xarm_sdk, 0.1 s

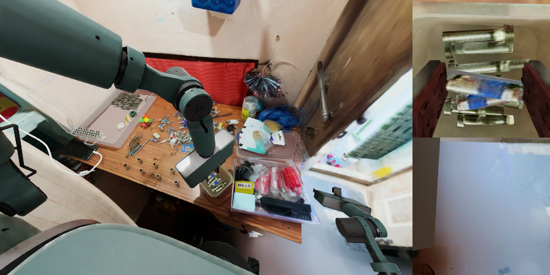R 598 -408 -308, 58 -2 -81, 0 -100 2, 86. L 405 99 45, 0 -1 -100, 86 -51 1, 34. Base. Head 20 55. Camera 257 19 467, 53 27 -80, 32 -94 -10
right.set_servo_cartesian([597.8, -408.4, -308.2, 178.8, -35.8, 0.5])
right.set_gripper_position(850)
left.set_servo_cartesian([405.1, 99.0, 44.8, 179.7, 0.4, 59.5])
left.set_gripper_position(338)
base.move(0.0, 0.0, 0.0)
head.move(20.0, 55.0)

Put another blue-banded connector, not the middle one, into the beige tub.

right.set_servo_cartesian([597.8, -408.6, -308.0, 178.9, -35.8, 0.4])
left.set_servo_cartesian([405.1, 99.1, 43.6, 179.6, 0.4, 59.5])
left.set_gripper_position(487)
